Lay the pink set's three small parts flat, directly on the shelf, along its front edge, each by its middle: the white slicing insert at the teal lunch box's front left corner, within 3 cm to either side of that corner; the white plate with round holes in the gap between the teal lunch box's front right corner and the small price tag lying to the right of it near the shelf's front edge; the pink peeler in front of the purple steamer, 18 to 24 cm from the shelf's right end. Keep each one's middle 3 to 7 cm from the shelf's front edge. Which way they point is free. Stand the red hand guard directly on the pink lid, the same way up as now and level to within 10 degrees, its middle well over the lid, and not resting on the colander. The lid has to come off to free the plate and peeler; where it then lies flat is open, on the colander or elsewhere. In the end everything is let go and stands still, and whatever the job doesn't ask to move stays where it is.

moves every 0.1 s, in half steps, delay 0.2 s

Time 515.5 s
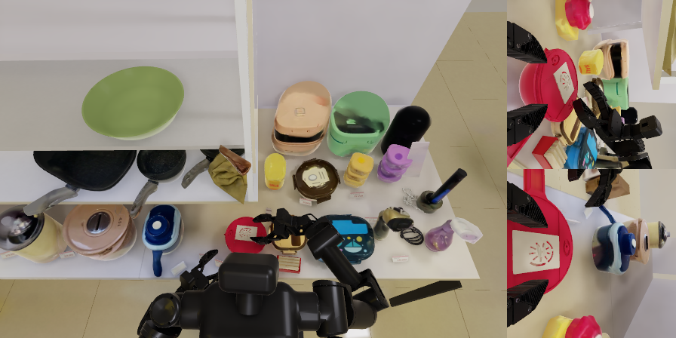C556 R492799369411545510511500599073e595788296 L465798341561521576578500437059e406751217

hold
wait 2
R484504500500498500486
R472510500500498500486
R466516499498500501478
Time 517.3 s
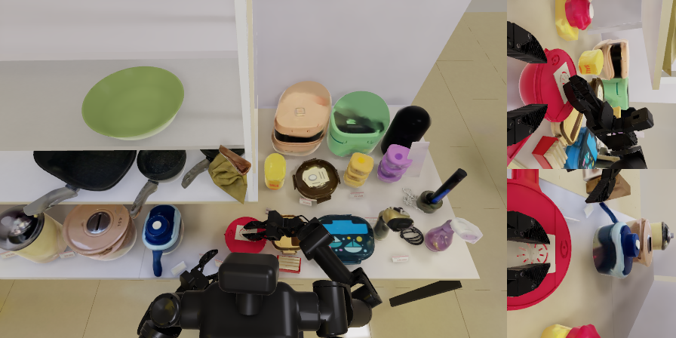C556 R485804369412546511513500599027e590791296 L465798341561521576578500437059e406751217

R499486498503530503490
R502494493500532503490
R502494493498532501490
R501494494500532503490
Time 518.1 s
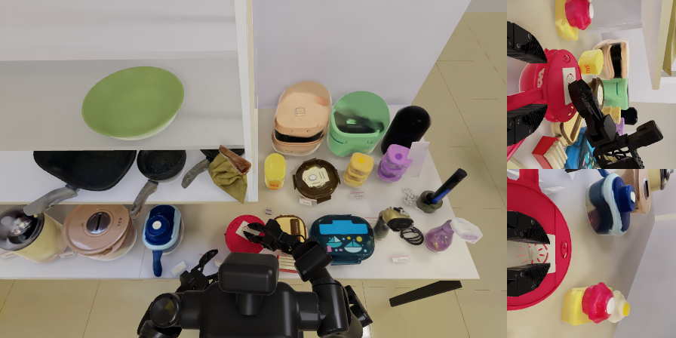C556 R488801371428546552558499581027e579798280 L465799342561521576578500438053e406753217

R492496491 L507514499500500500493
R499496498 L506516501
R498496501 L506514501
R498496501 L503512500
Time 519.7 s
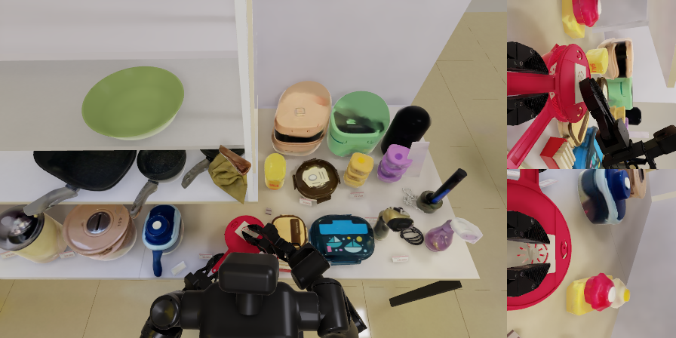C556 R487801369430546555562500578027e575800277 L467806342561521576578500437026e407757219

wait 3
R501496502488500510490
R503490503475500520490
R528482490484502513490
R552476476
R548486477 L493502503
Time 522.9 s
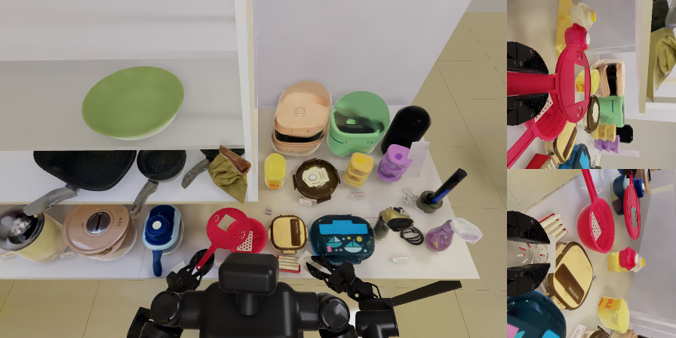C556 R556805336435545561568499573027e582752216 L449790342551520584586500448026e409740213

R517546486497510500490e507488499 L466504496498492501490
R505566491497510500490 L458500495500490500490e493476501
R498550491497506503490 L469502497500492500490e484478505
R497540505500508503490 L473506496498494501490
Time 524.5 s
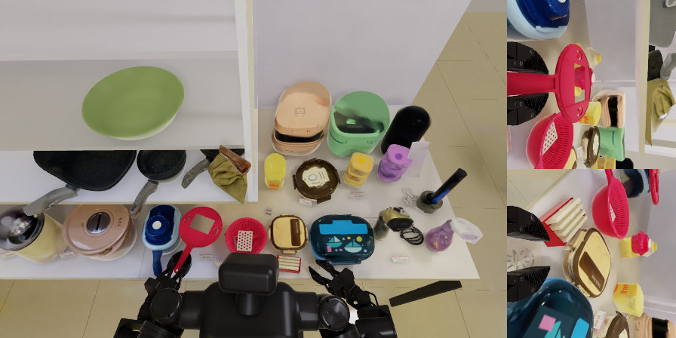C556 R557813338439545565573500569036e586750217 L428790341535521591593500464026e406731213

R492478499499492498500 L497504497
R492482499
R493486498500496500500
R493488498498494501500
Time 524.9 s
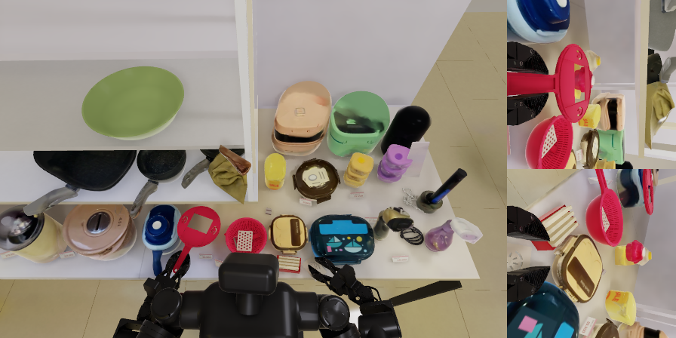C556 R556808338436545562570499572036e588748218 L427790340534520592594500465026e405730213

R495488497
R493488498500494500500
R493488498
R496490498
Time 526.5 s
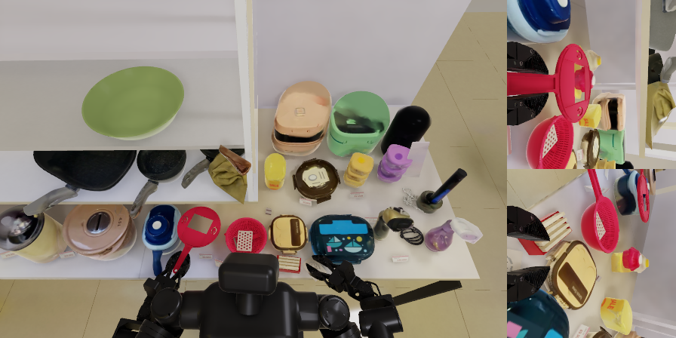C556 R550805340432546557564501577036e593749222 L427790340534521592594500465026e404729214

R435492537500488500500
R430490538501488502500
R454490526503490500500
R453492525503490500500
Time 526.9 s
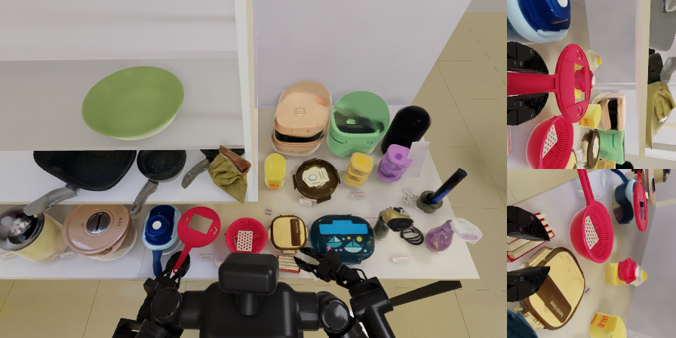C556 R537804347428546552558501581036e602755232 L427790340534521592594500465026e404729214

R444494532502490499500
R432490537501488502500
R454490526503490500500
R457492527502490499500
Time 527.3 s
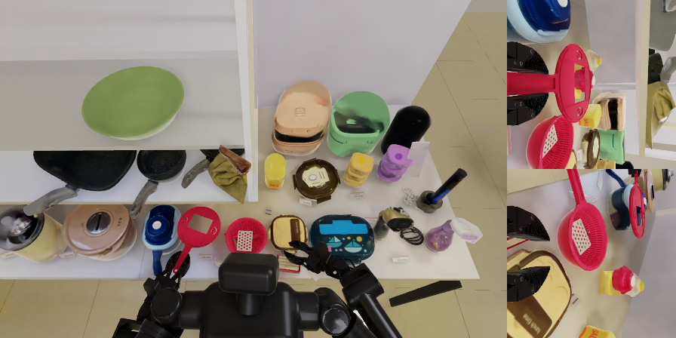C556 R527803353424546547553501585036e609760245 L427790340534521592594500465026e404729214

R447496533502490499500
R436494539503486497500
R457496527502490499500
R457494527507484492500
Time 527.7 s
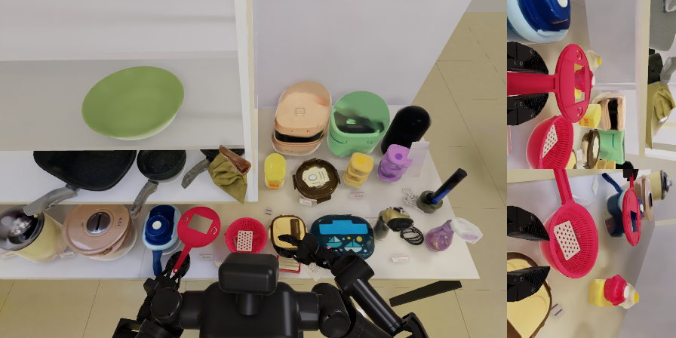C556 R516803358421546541546501589036e614765261 L427790340534521592594500465026e404729214

R444498529508478488500
R454494529510480490500
R467496519510478487505
R470500514512474480505
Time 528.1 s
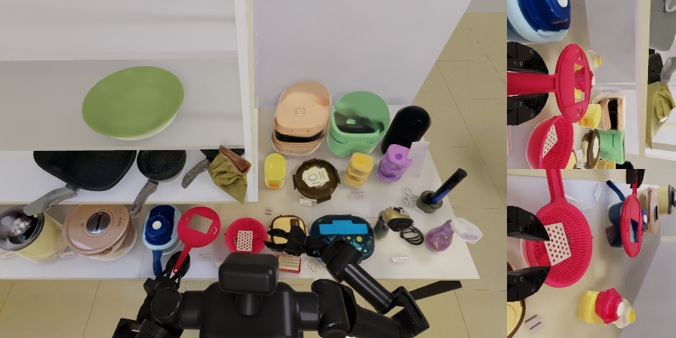C556 R507802363419549533534494594036e615768279 L427790340534521592594500465026e404729214

R475498510517472476507
R481496505518472478505
R484500500515472477505
R487502500517474476500
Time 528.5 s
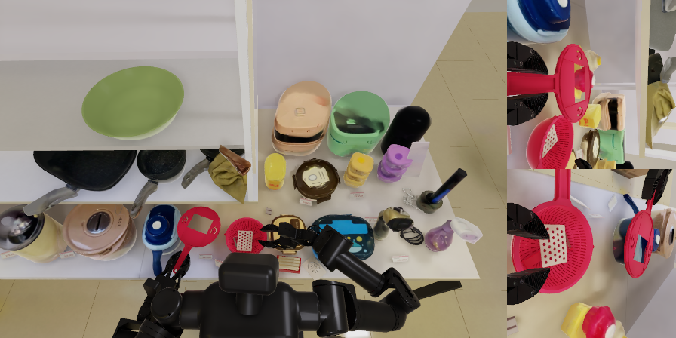C556 R501802363423560521511480597043e613769295 L427790340534521592594500465026e404729214

R486500501517474476505
R485500497515472477500
R483498498515472477506
R484500500515472477500
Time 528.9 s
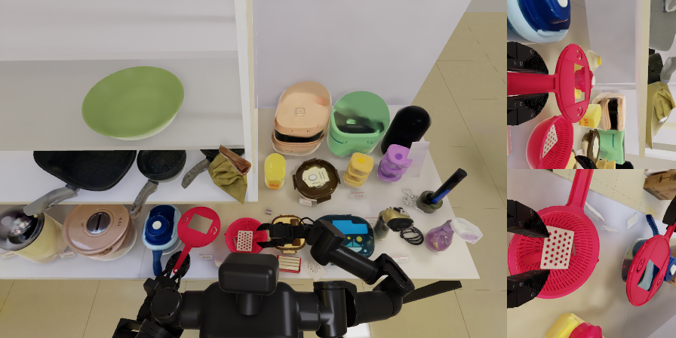C556 R499803363430570515490470595047e611767305 L427790340534521592594500465026e404729214

R484500500517472476505
R487502500517472476500
R486502498515472477505
R487502500515472477500
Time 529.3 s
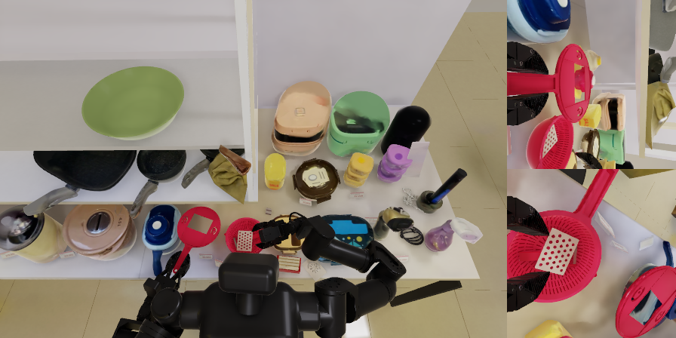C556 R496804362442581509463464585053e606764318 L427790340534521592594500465026e404729214

R487502500517472476506
R487502500517472476500
R486502498515472477505
R486502501515474477500
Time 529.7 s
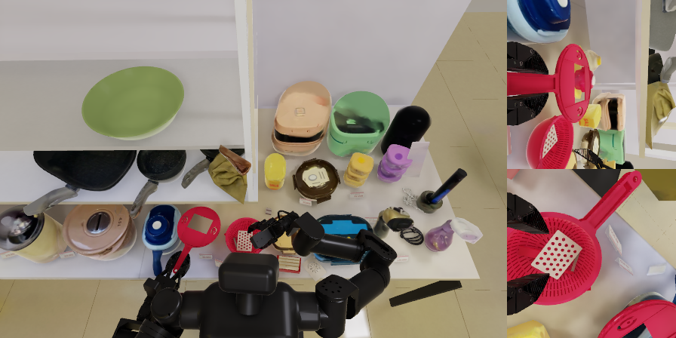C556 R494804361453588508443463573058e601762327 L427790340534521592594500465026e404729214

R488502502517474476505
R487502500516472475500
R487504500516472475505
R487502503517472476500
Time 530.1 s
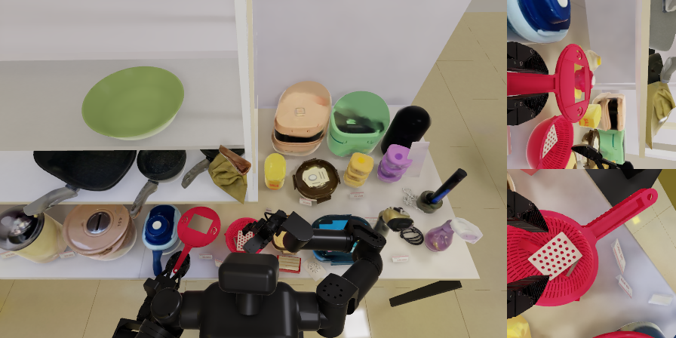C556 R491805360467594509424468556063e594758336 L427790340534521592594500465026e404729214

R488502502515472477505
R488502502517472476500e460452543
R488502502517472476506e457446542
R490502503516472475500
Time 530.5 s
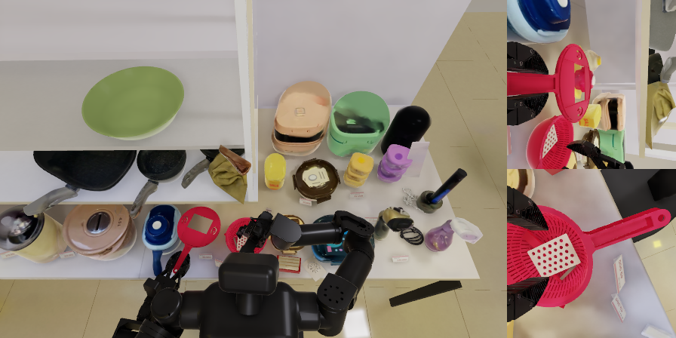C556 R488805359482597515408478533068e584751345 L427790340534521592594500465026e404729214

R491502505516474475505
R488502504517472476500
R488502504517472476505e447438530
R490502503517472476500e443428528
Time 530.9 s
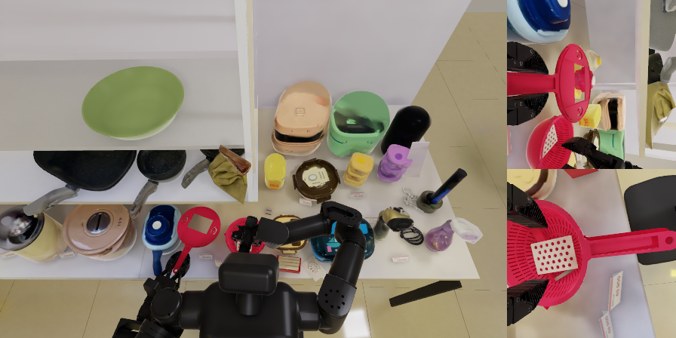C556 R486806359494597522402490515073e576743351 L427790340534521592594500465026e404729214

R496498508513484484500
R499498506505496496500
R502500506
R501500504
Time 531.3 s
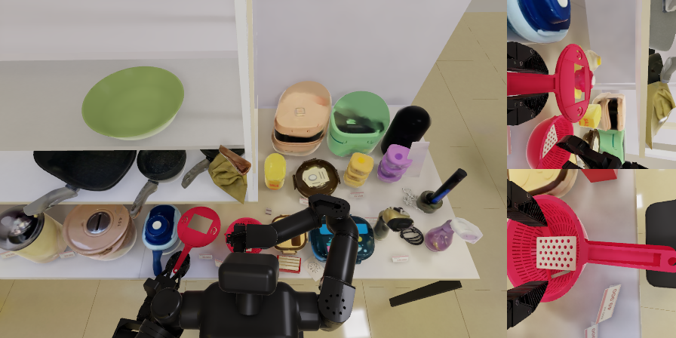C556 R485806359500596529400500502076e569736354 L427790340534521592594500465026e404729214

hold
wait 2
R502526519502502499500
R503550533502504499500
R506542521
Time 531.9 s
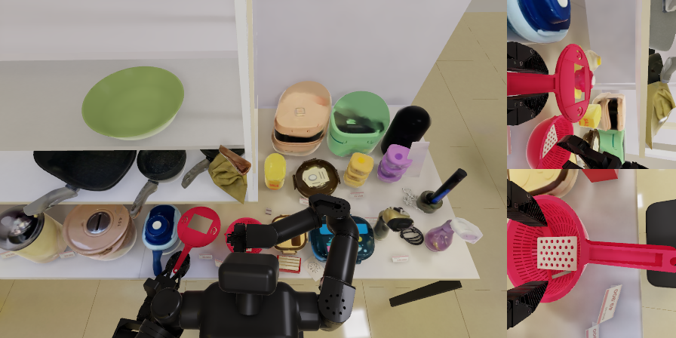C556 R485809362500595530400499503076e569736354 L427790340534521592594500465026e404729214

R504542515499504498500e496500501
R501554520e493504501
R507552518
R505544509
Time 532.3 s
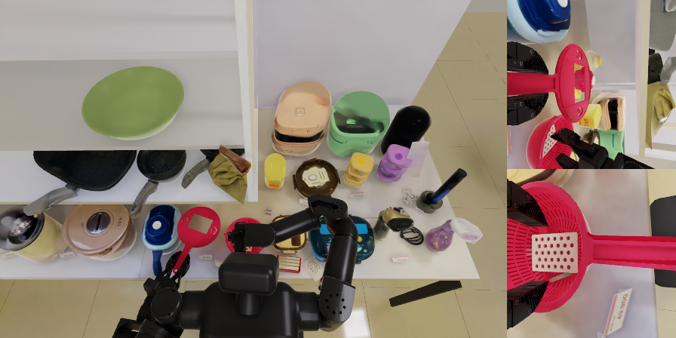C556 R485818366501595530400499505076e568738354 L427790340534521592594500465026e404729214

R501530502
R502520499
R500508497497500500474
R500504497497500500474
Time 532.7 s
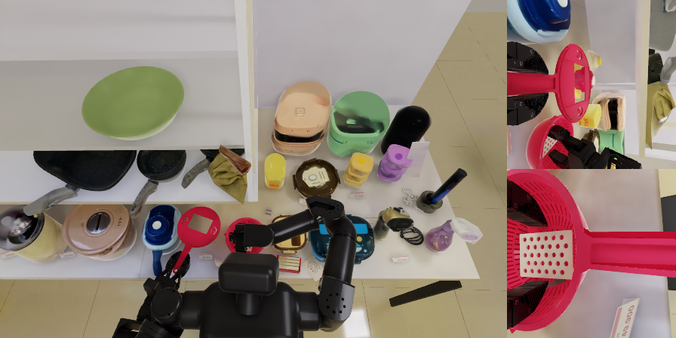C556 R485823367501595530400500505074e567740354 L427790340534521592594500465026e404729214

R499502498500500500479
R499502498500500500487
R499502498500500500487
R500502497500500500487
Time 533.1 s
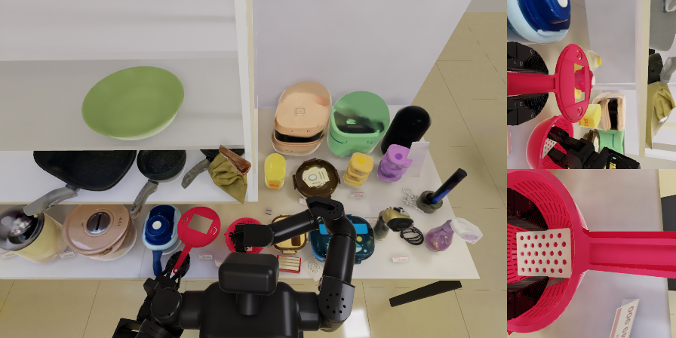C556 R485823367501596530400500506063e567739354 L427790340534521592594500465026e404729214

R499472493
R500444487
R495426494
R496428495
R497440497
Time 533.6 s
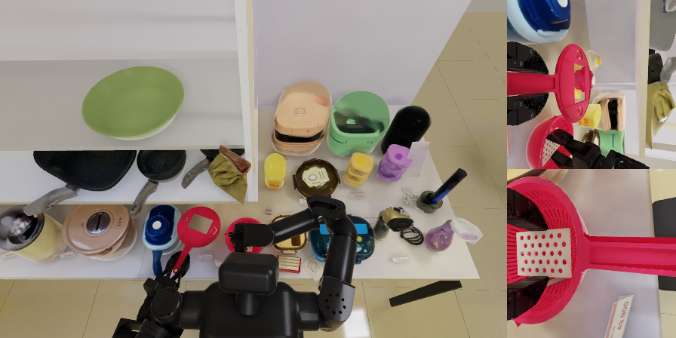C556 R486815364502596529400500506063e568737354 L427790340534521592594500465026e404729214

R497452497
R498474501e498472501
R500488503e498478501
R501496504
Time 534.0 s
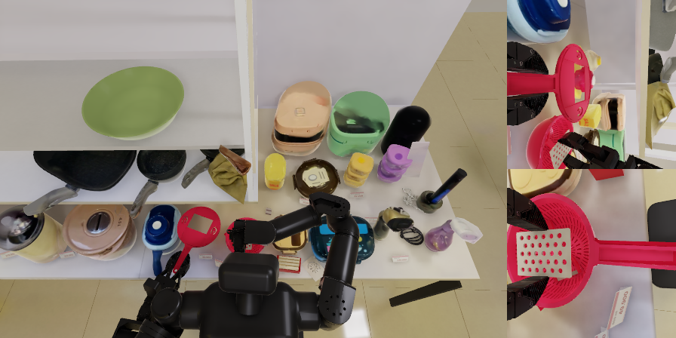C556 R485806363501596529400500506063e568732355 L427790340534521592594500465026e404729214

hold
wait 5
R529498497
R559500494
R565500494
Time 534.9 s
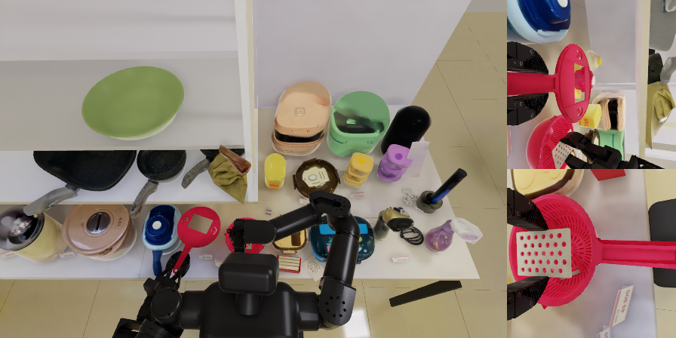C556 R487806363501596529400500505063e571731354 L427790340534521592594500465026e404729214

R565500494
R569500496e569478471
R574500497e574476464
R576498496502498499490
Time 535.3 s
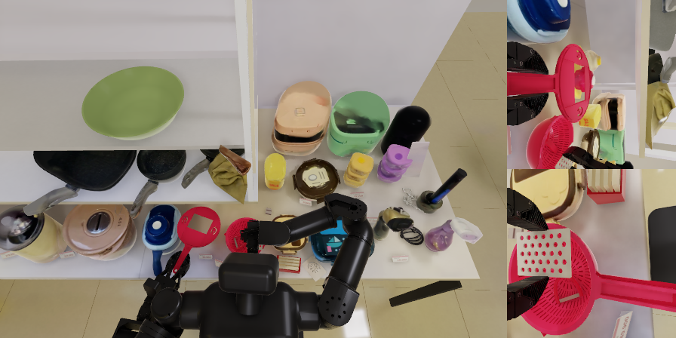C556 R500806362501596529400499506063e584729349 L427790340534521592594500465026e404729214

R575500494
R576500493
R575500494
R575500494
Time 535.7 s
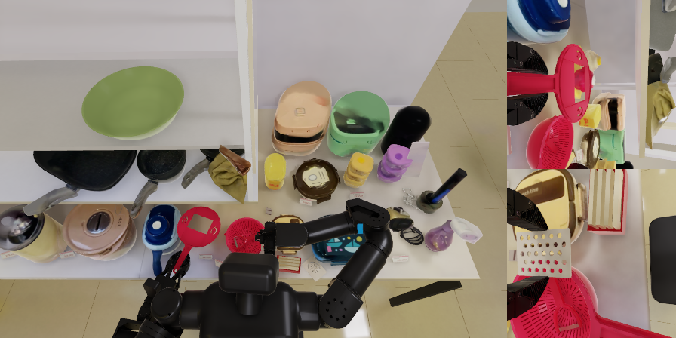C556 R516806361501595530400500504063e599726339 L427790340534521592594500465026e404729214

R575500494
R575500494500500500490
R573500492
R573500492
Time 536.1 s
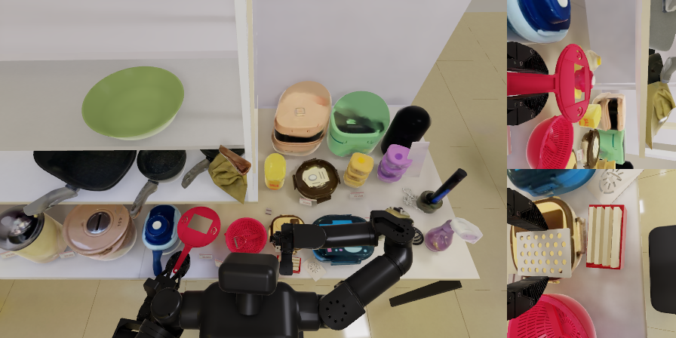C556 R532806360501595530400500504063e614726323 L427790340534521592594500465026e404729214

R573500492502500499490e547518408
R575500491e540520406
R574502487
R574502490
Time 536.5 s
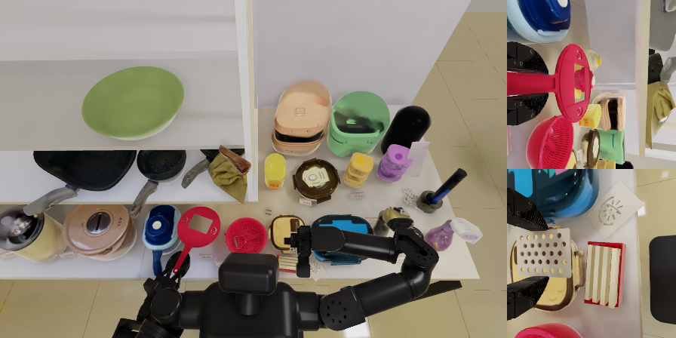C556 R547806357501595530400500503063e622728305 L427790340534521592594500465026e404729214

R575500491
R575500491
R575500491
R577500490
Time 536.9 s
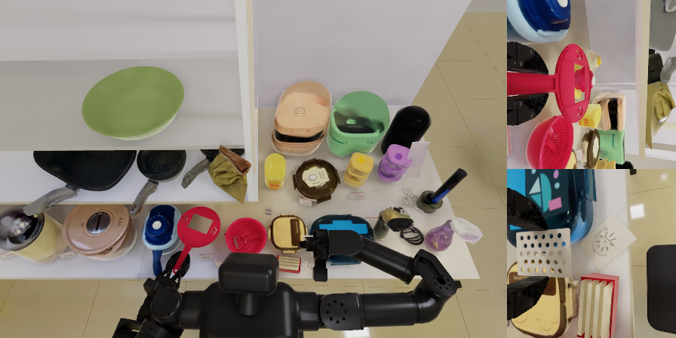C556 R559807354501595530400500502063e626730290 L427790340534521592594500465026e404729214

R575500488
R576502486
R576502486
R577502484e491492438
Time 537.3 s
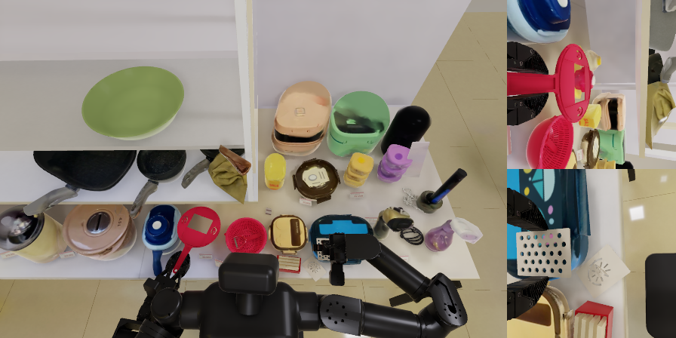C556 R576807351500595530400500502063e626731273 L427790340534521592594500465026e404729214

R577500484e491488443
R579504477
R576504480
R575502481
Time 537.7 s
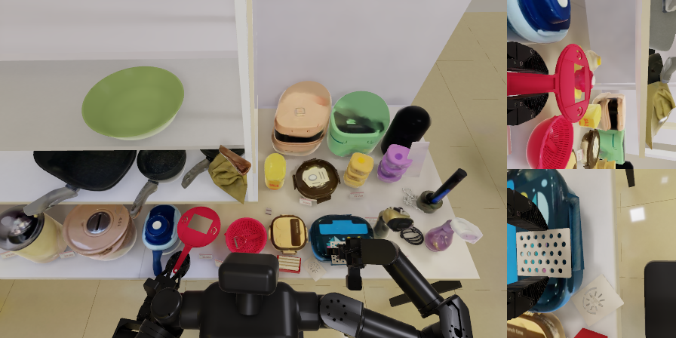C556 R590808347500595530400500502063e624732262 L427790340534521592594500465026e404729214

R576502483
R576502480
R576500480e488494466
R575500481e489490470
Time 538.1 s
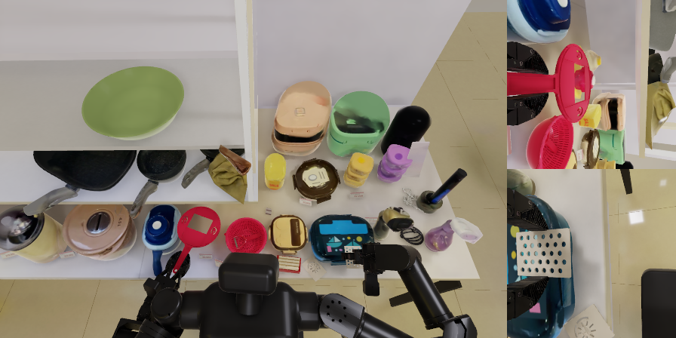C556 R604809343500595531400500502063e622732255 L427790340534521592594500465026e404729214

R571502479
R544502485
R537500491
R538500490e494482487
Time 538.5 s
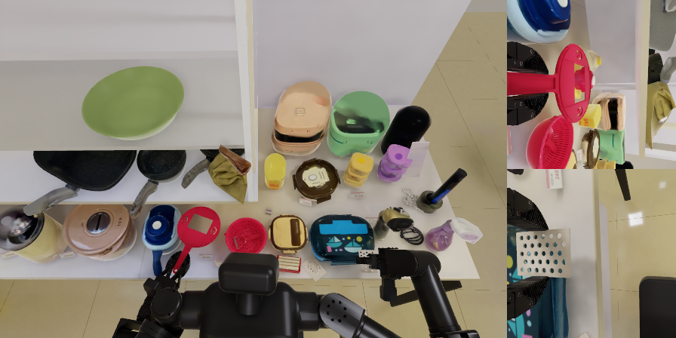C556 R615809340501595531400500503063e621732251 L427790340534521592594500465026e404729214

R537500488e494472487
R533502487
R527502489
R517500492
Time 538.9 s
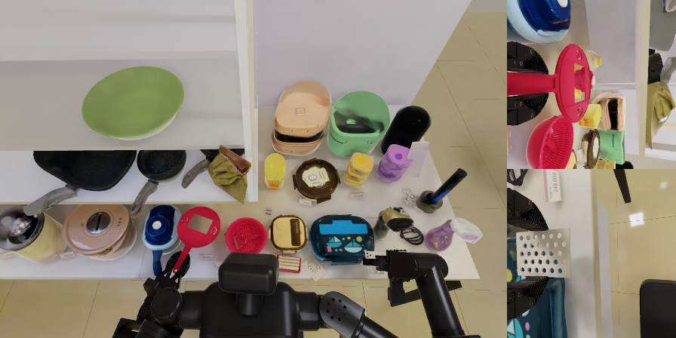C556 R621809339501595531400500503063e620730249 L427790340534521592594500465026e404729214

R513500494e498478494
R516500495e498474494
R520502489
R518502491
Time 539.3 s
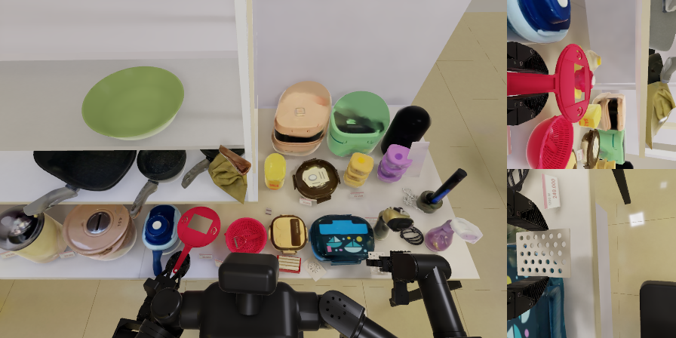C556 R624810338501595531400500503063e619728248 L427790340534521592594500465026e404729214

R518500493
R513500494e497486497
R507500497e497486497
R506502495
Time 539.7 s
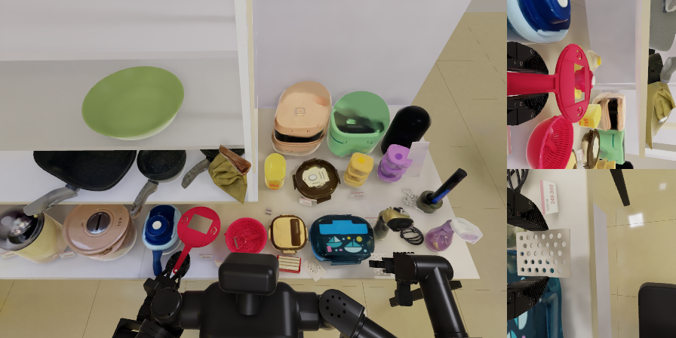C556 R626810337501595531400500503063e619726248 L427790340534521592594500465026e404729214

R505500496
R505500496
R505500496
hold
hold
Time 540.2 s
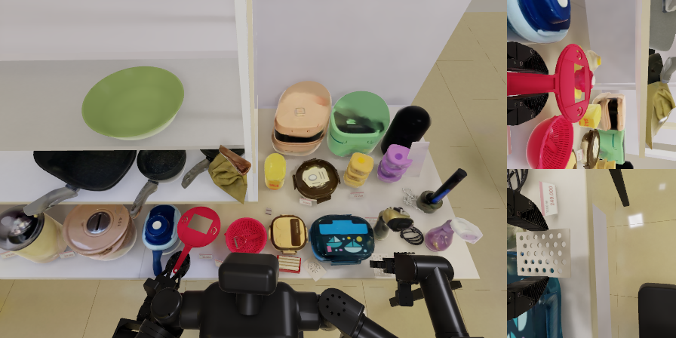C556 R626810337501595531400500503063e619725247 L427790340534521592594500465026e404729214

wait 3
R518522501500494500490
R538544500500488500490
R534556501498490501490
R524560501497492503490
R511556501497494503490e510490525
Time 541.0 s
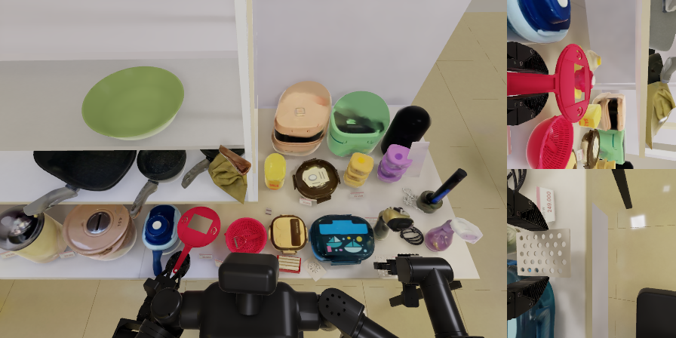C556 R633816337500595531400501498063e620725249 L427790340534521592594500465026e404729214

R504550502e510490525
R498544501
R500540503497498500490
R498524501497498500514
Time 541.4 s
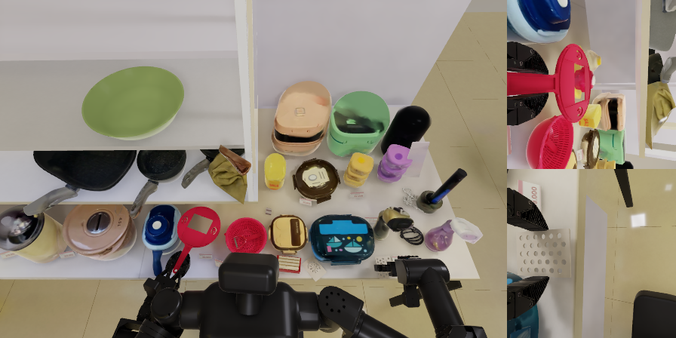C556 R635827338498595530400500495063e621725253 L427790340534521592594500465026e404729214

R497508500498498501509
R500502500500500500507
hold
hold
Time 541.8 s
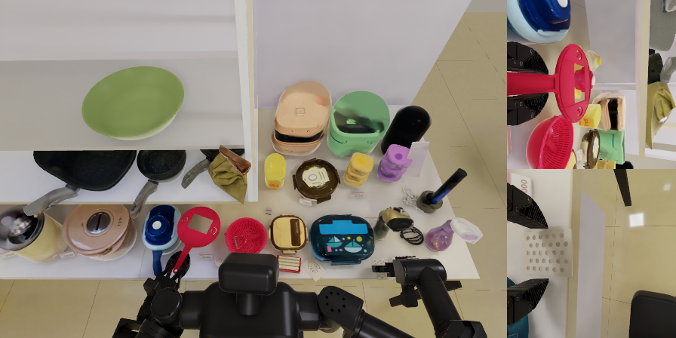C556 R635829338498596529400500494071e622725254 L427790340534521592594500465026e404729214

hold
hold
R497468500500506500500
R496434495503512500500
R500418500504512499500
